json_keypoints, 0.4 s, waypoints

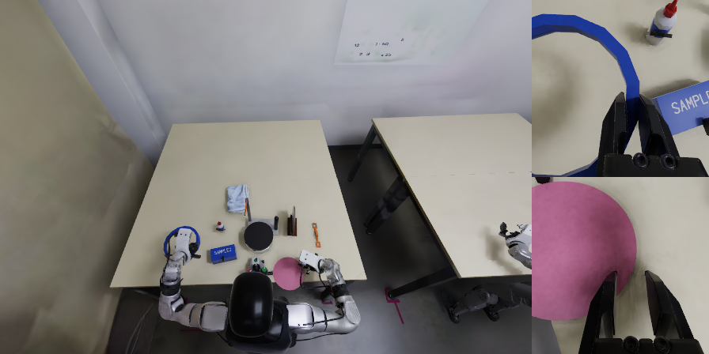R 239 -192 27, 34 63 -70, 93 -34 14, 24. L 285 290 133, 67 -12 -74, -17 -99 0, 12. Camera -65 -41 1072, 62 1 -79, 0 -100 -2
{"right": {"points": [197.8, -267.7, 110.6, 218.0, -184.6, 23.6, 259.2, -199.8, 29.8]}, "left": {"points": [205.3, 303.9, 221.1, 282.8, 274.5, 132.9, 288.1, 305.7, 132.9]}}

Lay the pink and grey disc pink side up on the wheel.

{"right": {"points": [133.4, -265.2, 115.8, 185.6, -196.2, 29.7, 219.5, -201.5, 57.3]}, "left": {"points": [204.9, 303.6, 220.9, 283.4, 280.3, 132.6, 286.7, 300.0, 132.7]}}
